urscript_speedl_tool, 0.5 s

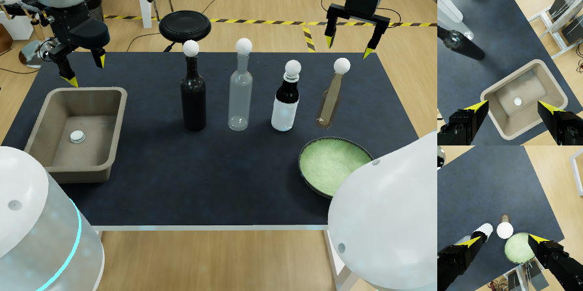R 326 526 776, 0 100 -1, 87 0 -50, 81. L -304 537 686, 0 100 0, -50 0 -87, 81. Camera 789, 1 75 66, 100 -1 0

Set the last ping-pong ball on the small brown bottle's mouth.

speedl(in_tool([-0.079, 0.183, -0.076, 0.00, 0.00, 0.00]), a=5) # right
rq_move(1) # right
speedl(in_tool([0.000, 0.000, 0.000, 0.00, 0.00, 0.00]), a=5) # left
rq_move(0) # left
